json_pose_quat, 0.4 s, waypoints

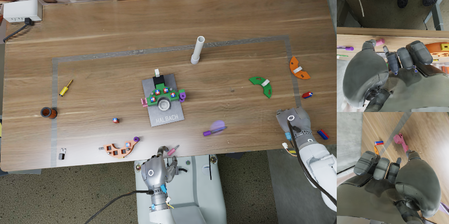R 387 -435 61, 2 -54 -84, -100 3 -5, 23, tips -53 -144 234, -52 -174 233, -27 -142 136, -6 -143 132, 16 -145 128. L 314 26 22, 32 -39 -86, 80 60 3, 28, tips -48 150 226, -47 186 227, -21 153 128, -1 156 123, 20 157 118. Camera 347 29 888, 16 -2 -99, -11 -99 0
{"right": {"position": [0.387, -0.435, 0.061], "rotation": [0.184, 0.663, -0.694, 0.209], "gripper": 0.023, "thumb": [-0.053, -0.144, 0.234], "index": [-0.052, -0.174, 0.233], "middle": [-0.027, -0.142, 0.136], "ring": [-0.006, -0.143, 0.132], "little": [0.016, -0.145, 0.128]}, "left": {"position": [0.314, 0.026, 0.022], "rotation": [0.239, 0.435, 0.862, -0.104], "gripper": 0.028, "thumb": [-0.048, 0.150, 0.226], "index": [-0.047, 0.186, 0.227], "middle": [-0.021, 0.153, 0.128], "ring": [-0.001, 0.156, 0.123], "little": [0.020, 0.157, 0.118]}}

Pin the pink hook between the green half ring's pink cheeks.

{"right": {"rotation": [0.184, 0.664, -0.694, 0.209], "gripper": 0.025, "thumb": [-0.053, -0.145, 0.234], "index": [-0.052, -0.173, 0.233]}, "left": {"position": [0.319, 0.021, 0.010], "rotation": [0.240, 0.436, 0.861, -0.104], "gripper": 0.031}}
